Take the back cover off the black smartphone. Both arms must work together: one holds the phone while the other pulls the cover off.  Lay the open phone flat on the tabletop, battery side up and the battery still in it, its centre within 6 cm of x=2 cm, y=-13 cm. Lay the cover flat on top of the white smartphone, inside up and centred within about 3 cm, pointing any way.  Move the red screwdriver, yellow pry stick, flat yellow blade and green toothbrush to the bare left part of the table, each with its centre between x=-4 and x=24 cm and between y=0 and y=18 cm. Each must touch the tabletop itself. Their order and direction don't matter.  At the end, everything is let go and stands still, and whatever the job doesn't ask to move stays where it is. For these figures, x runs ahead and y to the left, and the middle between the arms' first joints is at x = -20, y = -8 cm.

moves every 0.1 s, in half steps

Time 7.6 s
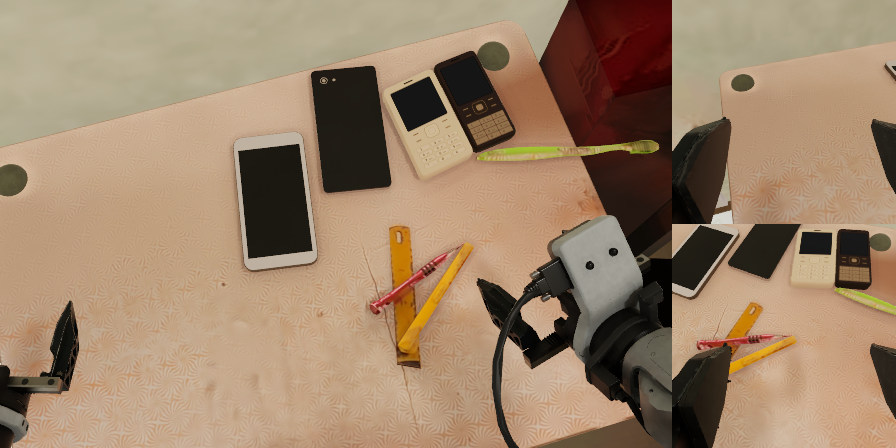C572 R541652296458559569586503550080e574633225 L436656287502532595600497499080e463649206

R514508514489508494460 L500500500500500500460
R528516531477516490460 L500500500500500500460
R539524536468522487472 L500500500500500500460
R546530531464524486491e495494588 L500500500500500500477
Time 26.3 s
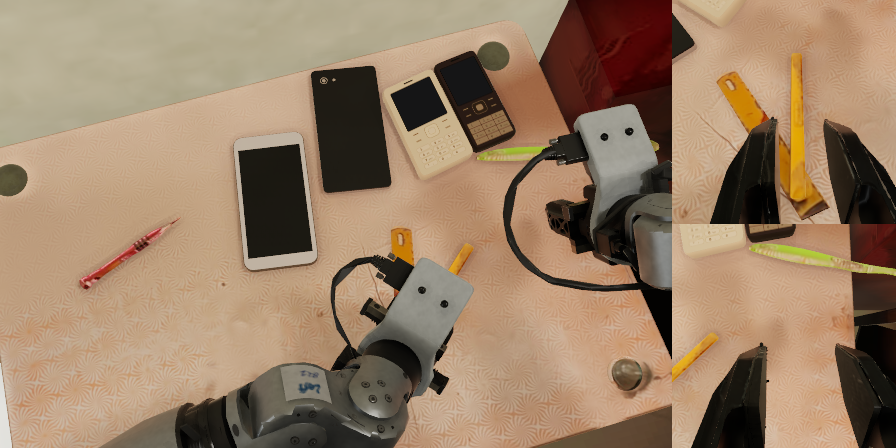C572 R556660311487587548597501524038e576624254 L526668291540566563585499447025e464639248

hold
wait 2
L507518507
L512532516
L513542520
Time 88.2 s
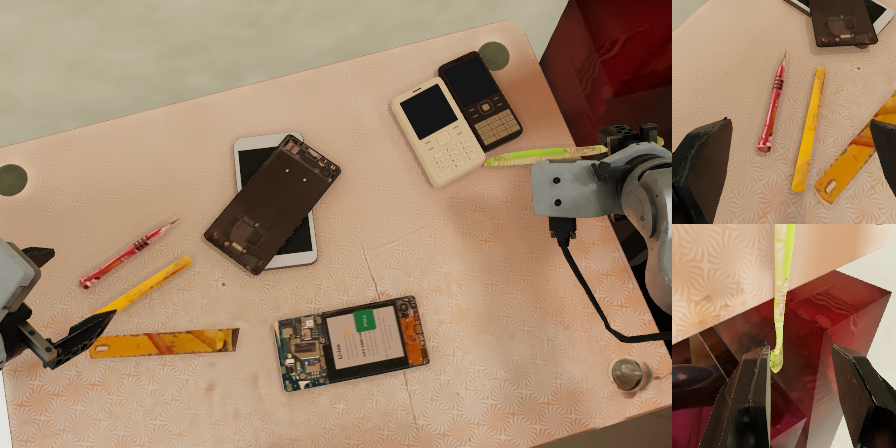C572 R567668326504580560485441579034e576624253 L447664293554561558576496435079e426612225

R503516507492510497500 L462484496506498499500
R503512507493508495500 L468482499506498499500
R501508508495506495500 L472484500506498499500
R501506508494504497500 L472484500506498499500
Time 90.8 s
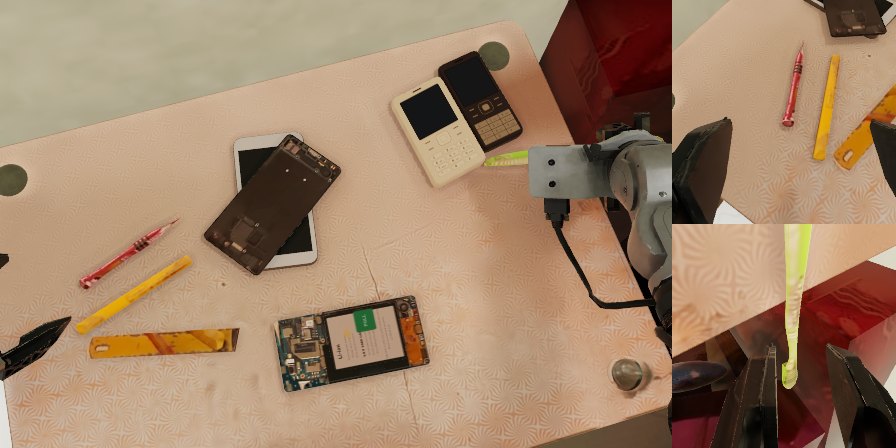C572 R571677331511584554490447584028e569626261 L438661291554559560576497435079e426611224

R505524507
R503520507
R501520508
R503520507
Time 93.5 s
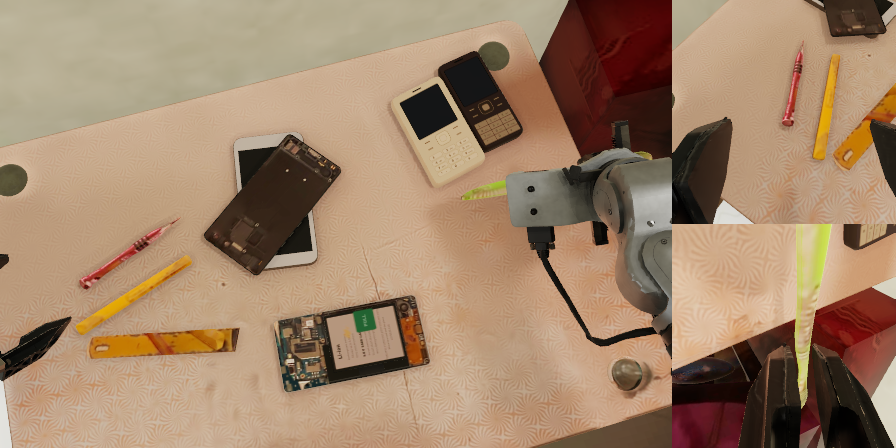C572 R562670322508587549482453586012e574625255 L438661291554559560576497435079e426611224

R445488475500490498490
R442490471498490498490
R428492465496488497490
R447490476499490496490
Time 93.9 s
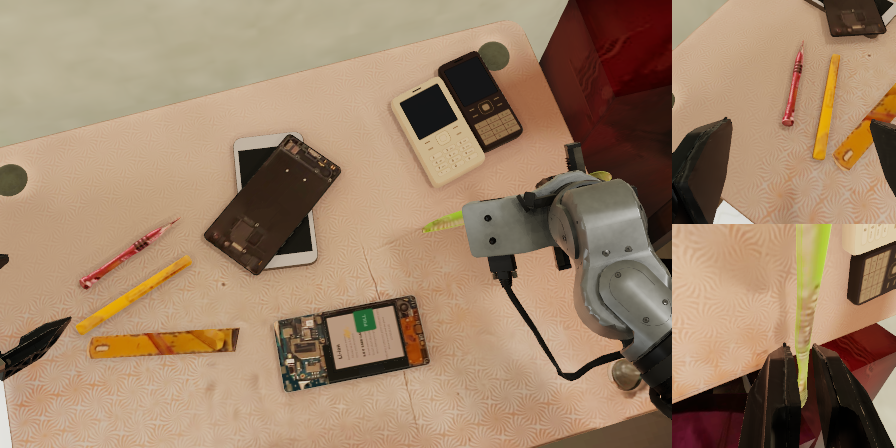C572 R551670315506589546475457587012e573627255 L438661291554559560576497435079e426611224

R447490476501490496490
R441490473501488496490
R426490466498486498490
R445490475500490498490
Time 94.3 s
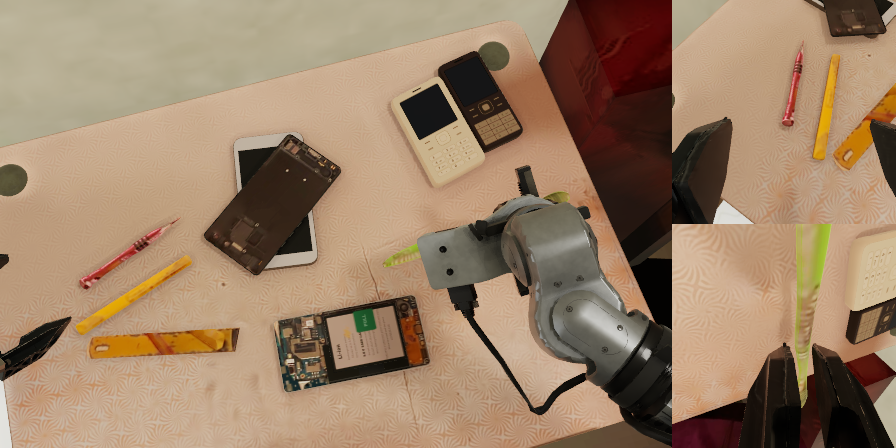C572 R541670309505590543468460586012e571629256 L438661291554559560576497435079e426611224

R445490475500490498490
R440492471499490496490e478500525
R425492464498486498490e471500534
R448496472498490498490
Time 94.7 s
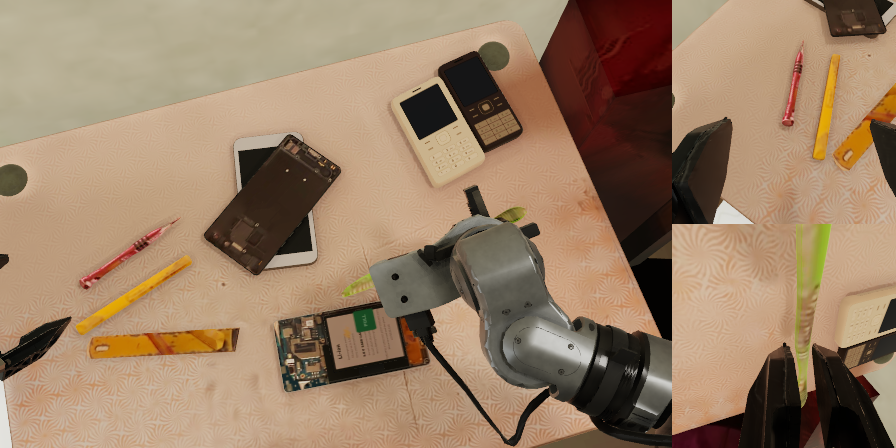C572 R531669303504591541461464585012e566629260 L438661291554559560576497435079e426611224

R446500468496490497490
R438496468498488498490
R423492462498486498490
R445494473500490498490e464486539
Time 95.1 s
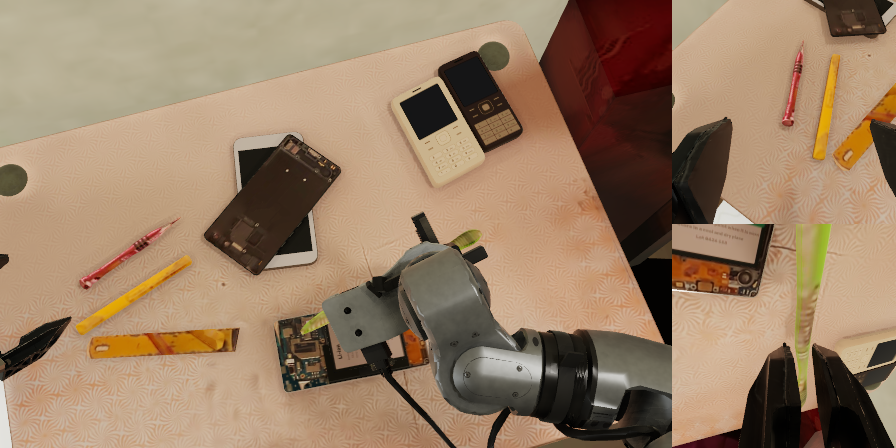C572 R521669297503592539454467583012e560630265 L438661291554559560576497435079e426611224

R448496472498490498490
R440504458492490499490
R427504450490486498490
R450510456490492497490
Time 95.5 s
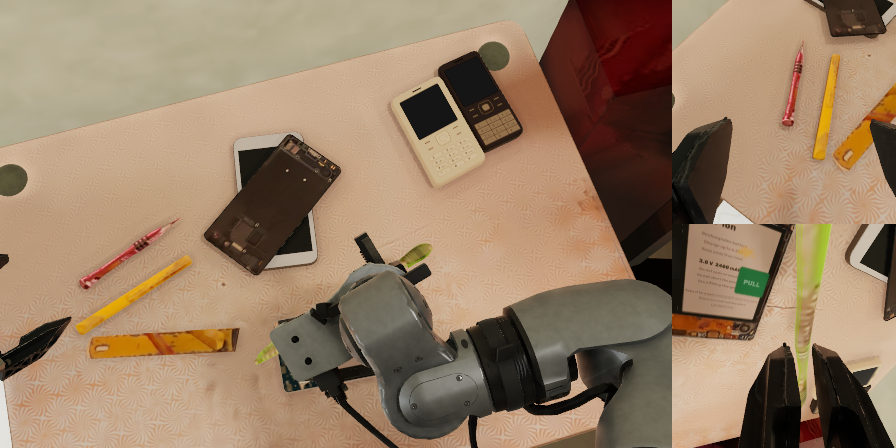C572 R510668292501593537448469579012e549624274 L438661291554559560576497435079e426611224

R451508460492492497490
R445504461492492497490
R428500457492488499490
R450502470494492497490
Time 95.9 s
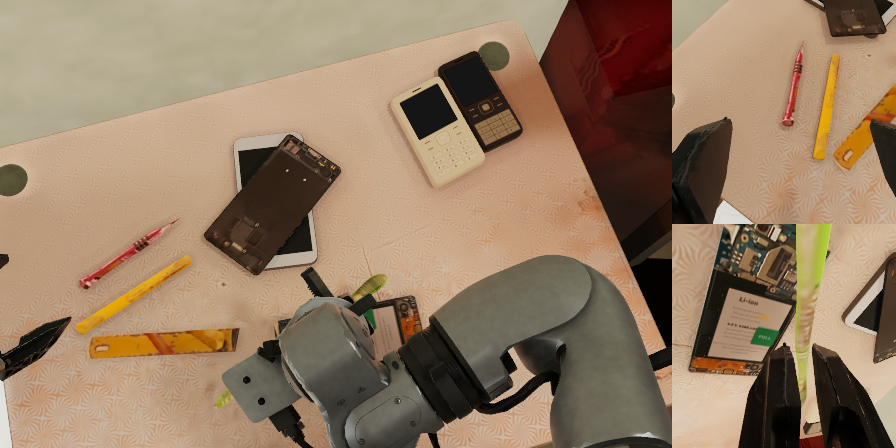C572 R500669284501595532442474577012e537621276 L438661291554559560576497435079e426611224

R448500470496492497490
R440500469496490497490
R423498460494486499490
R447498474496492499490
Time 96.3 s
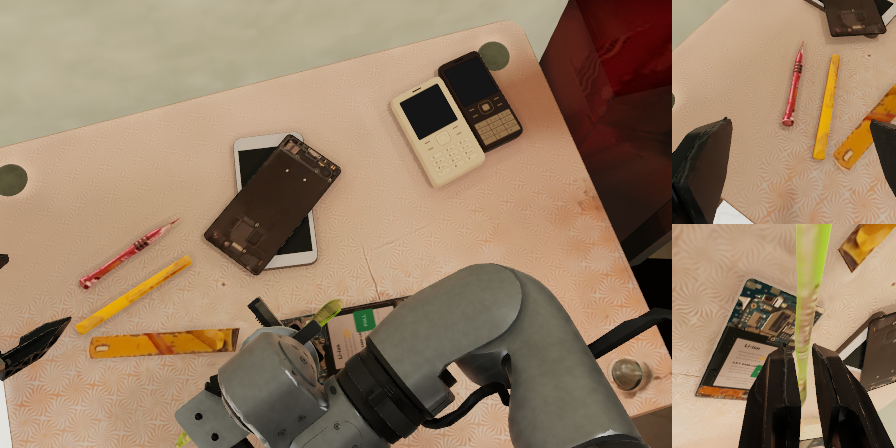C572 R490670278501596529436479574012e526621275 L438661291554559560576497435079e426611224

R443496473496492499490e446484486
R434496470494490499490e438484480
R422500456492488499490
R444500471494494499490
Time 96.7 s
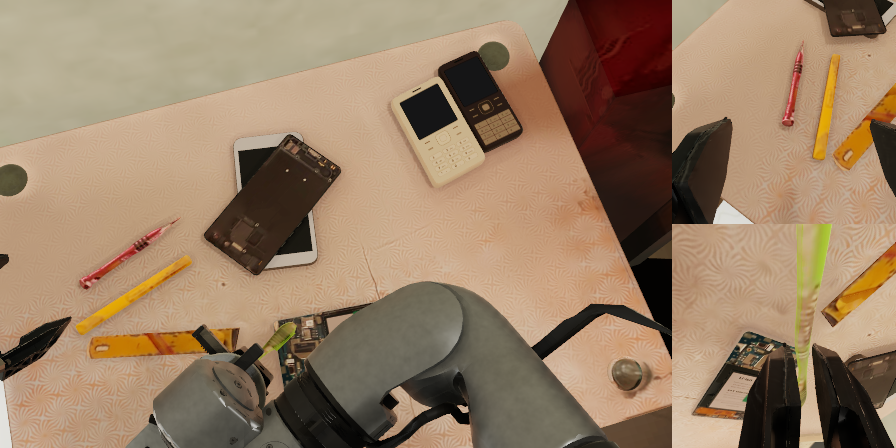C572 R481670271502597525431483570012e517619271 L438661291554559560576497435079e426611224

R451510478496496501490
R456518483498496502490
R453524479497494504490
R464516486e475500478
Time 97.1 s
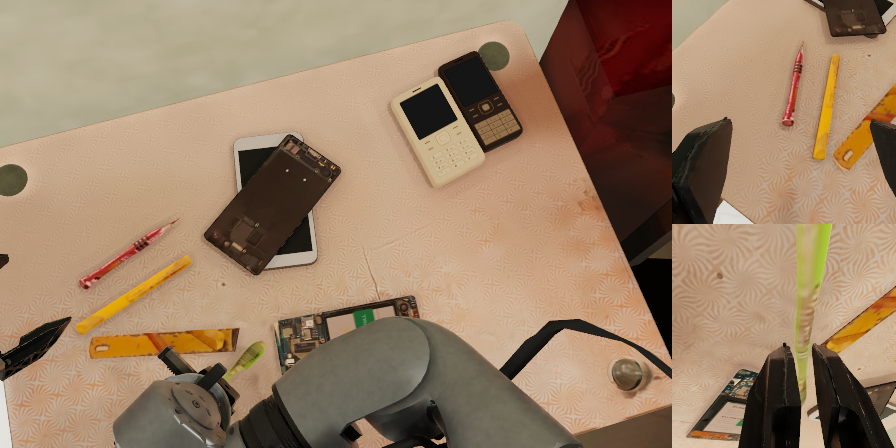C572 R474674268502597524429484568012e512622266 L438661291554559560576497435079e426611224

R473516492e480500483
R481516491
R485518492
R485514492
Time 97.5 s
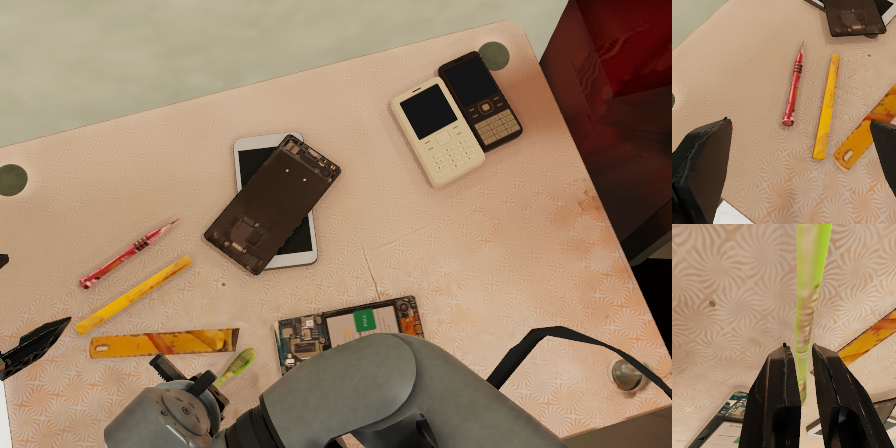C572 R472678268501597523429485569012e511622264 L438661291554559560576497435079e426611224

R485512494
R485512492
R485512494
R487508494
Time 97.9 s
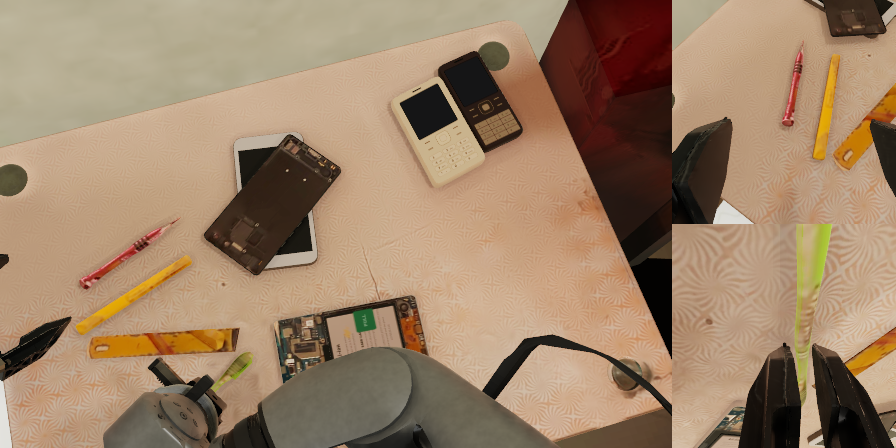C572 R471680267501597524429484569012e510624262 L438661291554559560576497435079e426611224

R489502494
R491498495
R489498492
R489498492
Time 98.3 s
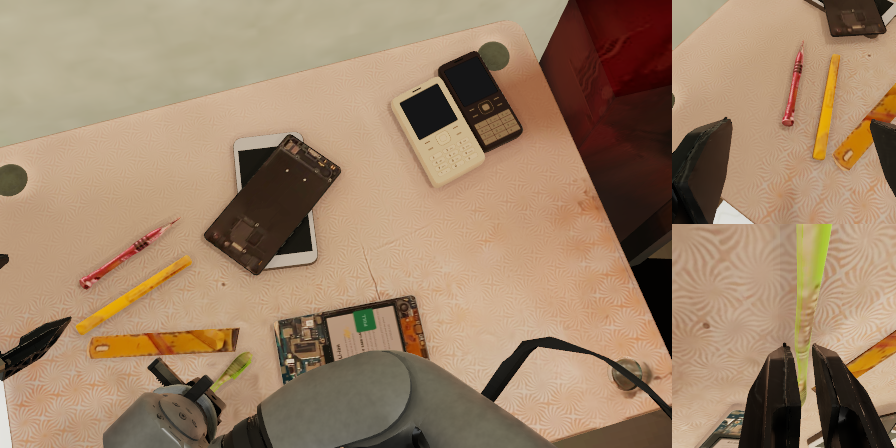C572 R471681267501597524429484569012e510624261 L438661291554559560576497435079e426611224

R491498493
R494498497
R496498497
R496498499
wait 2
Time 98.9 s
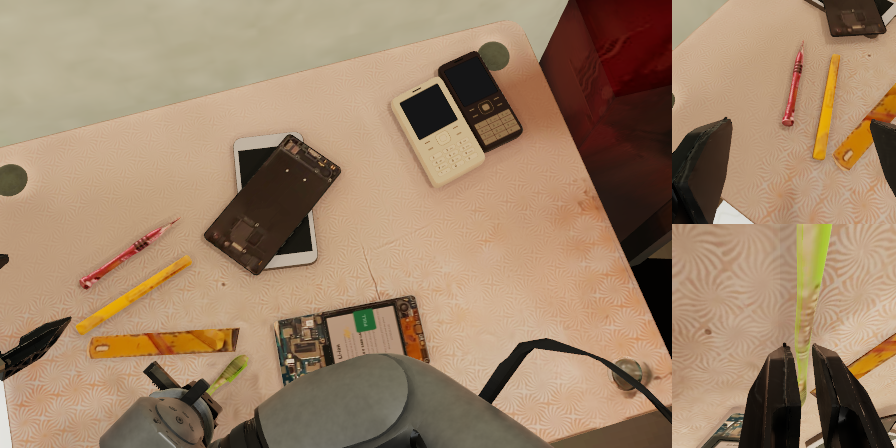C572 R470681266501597524429484568012e510624261 L438661291554559560576497435079e426611224

R498498500500498500518
R498498500500498500518
R498498500500500500514
hold
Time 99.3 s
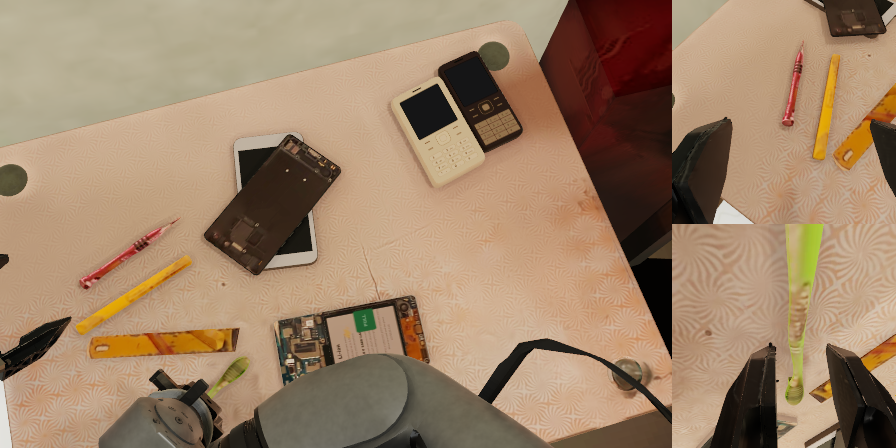C572 R470680266500597523428484568028e510624261 L438661291554559560576497435079e426611224

hold
hold
hold
R502480502
R502458502
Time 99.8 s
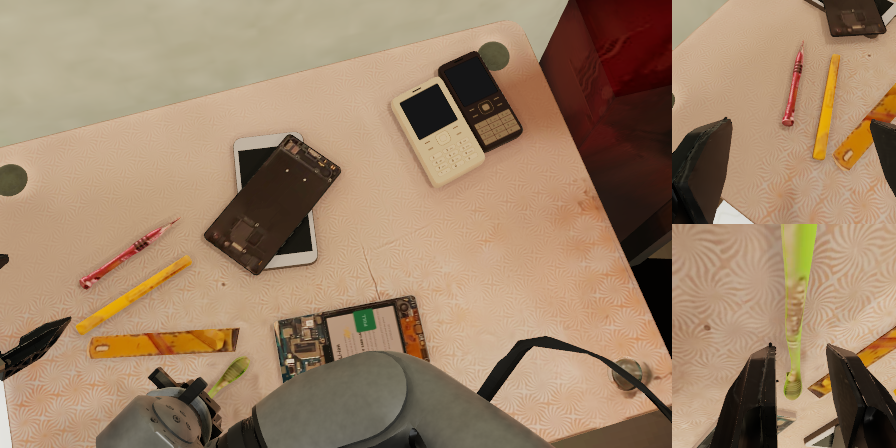C572 R470678267501597524429483568028e510623262 L438661291554559560576497435079e426611224

R512440504493498507500
R522434503486496512500
R534432505479494517500
R532430501474490522500
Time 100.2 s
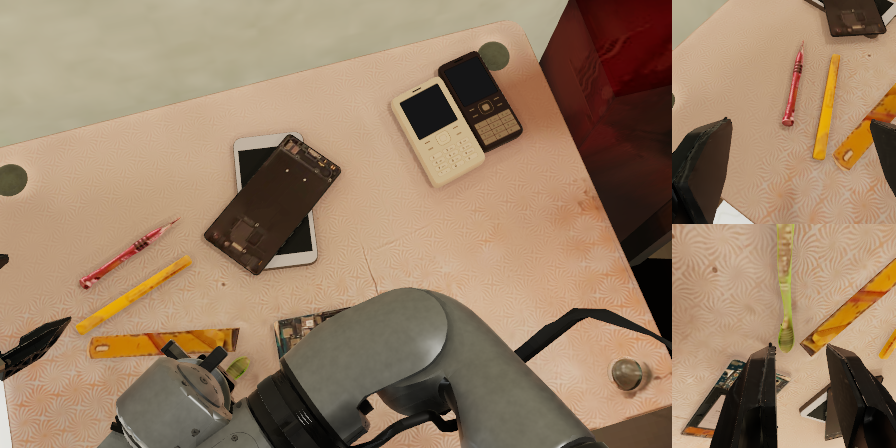C572 R475667270494598517429484569028e515617271 L438661291554559560576497435079e426611224

R521454497481494517500
R503476490490494511500
R496494487495496503500
R498498498
